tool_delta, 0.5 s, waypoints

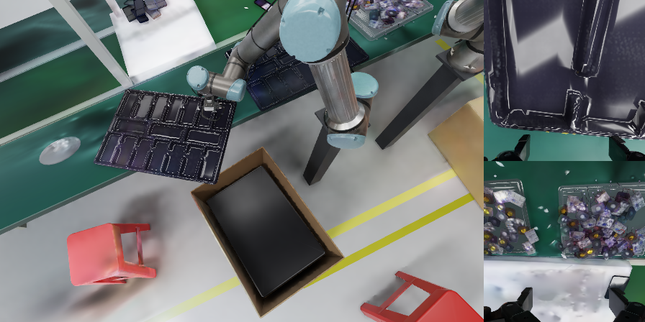R 777 494 1158, -18 88 45, -91 3 -42, 87. L -204 904 683, 4 90 42, -100 -1 10, 88. Camera 918, -10 92 37, 99 11 0

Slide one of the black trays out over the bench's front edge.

L504502508506501510500
